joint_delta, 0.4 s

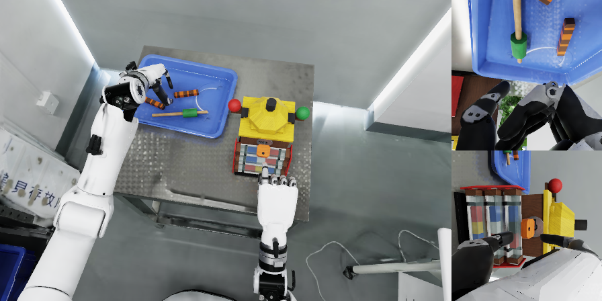R joints -13 -18 39 -117 84 38 -8, 466 -81 155, 89 31 -33, 34 1 94, 33, tips -5 109 213, -5 159 205, -15 117 145, -33 120 143, -51 125 142. L joints -69 8 -15 -57 -67 32 -63, 662 207 109, 21 -67 -71, 95 30 0, 37, tips 86 96 177, 88 163 182, 74 120 126, 90 120 117, 107 125 111. Camera 220 -48 799, 40 9 -91, 21 -98 0

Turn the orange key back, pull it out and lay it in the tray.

R485518497560488491465506t500500500 L500500500500500500500504t500501500i500500500
